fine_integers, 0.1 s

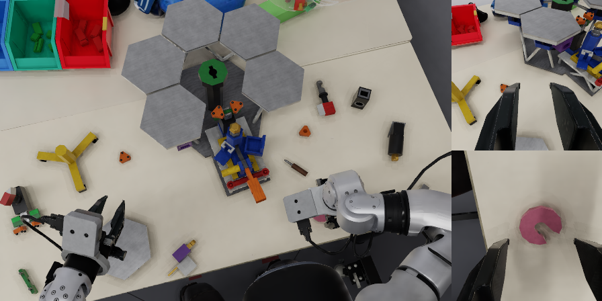R 205 -157 40, -1 0 -100, 100 0 -1, 55. L 262 215 208, 82 -42 -39, -46 -89 0, 26. Camera 83 70 929, 30 -7 -95, -22 -98 0
20534,-15717,4002,-22186,-22214,112,5539,26248,21522,20773,23498,-5694,15643,2579

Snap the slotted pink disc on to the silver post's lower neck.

20629,-15722,3139,-22181,-22261,17,5530,26247,21526,20774,23491,-5689,15650,2468
